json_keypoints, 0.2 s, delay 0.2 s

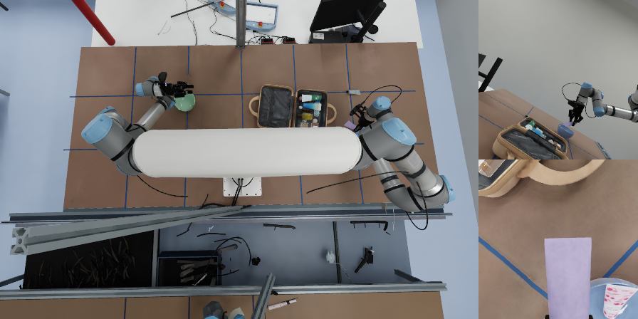R 263 -744 150, -13 -9 -99, 65 -76 -2, 34. L 499 298 296, -1 -100 0, -87 1 50, 57. Camera -175 29 1620, 18 0 -98, -3 -100 0
{"right": {"points": [279.1, -733.3, 268.9, 245.7, -723.2, 150.9, 281.0, -764.4, 149.9]}, "left": {"points": [500.2, 418.4, 296.3, 465.8, 298.7, 315.6, 532.2, 298.0, 277.4]}}

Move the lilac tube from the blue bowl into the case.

{"right": {"points": [321.1, -571.9, 270.5, 306.5, -578.1, 151.2, 325.2, -585.2, 150.9]}, "left": {"points": [500.2, 418.3, 296.6, 465.8, 298.6, 315.6, 532.2, 298.0, 277.4]}}
